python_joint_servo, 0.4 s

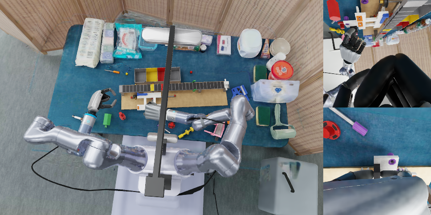R joints 61 -95 13 -101 -73 27 -84, 272 68 73, 24 3 -97, -12 99 0, 12, tips -10 102 112, -23 122 132, -28 81 85, -45 82 78, -63 85 73. L joints -16 -69 16 -111 83 95 -23, 292 256 205, 33 -91 -26, 94 30 14, 19, tips -5 94 117, 14 117 145, 16 84 79, 34 89 74, 51 87 66. Camera -70 -10 1304, 29 3 -96, 9 -100 0
right.servo_j([1.058, -1.664, 0.224, -1.755, -1.271, 0.465, -1.466])
right.gripper.move(0.012)
right.move_thumb(-0.010, 0.102, 0.112)
right.move_index(-0.023, 0.122, 0.132)
right.move_middle(-0.028, 0.081, 0.085)
right.move_ring(-0.045, 0.082, 0.078)
right.move_little(-0.063, 0.085, 0.073)
left.servo_j([-0.271, -1.199, 0.276, -1.939, 1.447, 1.661, -0.409])
left.gripper.move(0.019)
left.move_thumb(-0.005, 0.094, 0.117)
left.move_index(0.014, 0.117, 0.145)
left.move_middle(0.016, 0.084, 0.079)
left.move_ring(0.034, 0.089, 0.074)
left.move_little(0.051, 0.087, 0.066)

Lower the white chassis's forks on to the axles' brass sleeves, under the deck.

right.servo_j([1.126, -1.653, 0.286, -1.575, -1.549, 0.381, -1.081])
right.gripper.move(0.000)
left.gripper.move(0.025)
left.move_thumb(-0.005, 0.094, 0.116)
left.move_index(0.014, 0.116, 0.145)
